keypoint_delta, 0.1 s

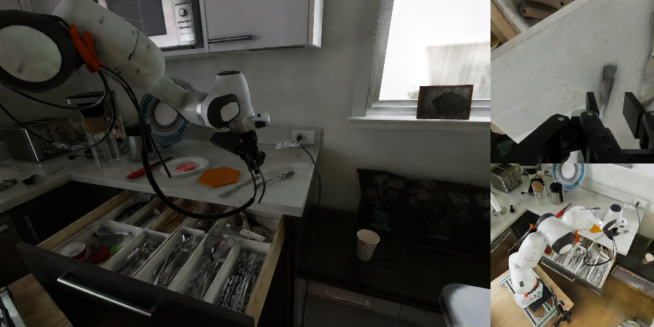R 11 352 788, 16 97 20, -63 -6 77, 29. Camera 448, -2 38 92, 100 6 0

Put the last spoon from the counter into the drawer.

R537517540502497501511499497
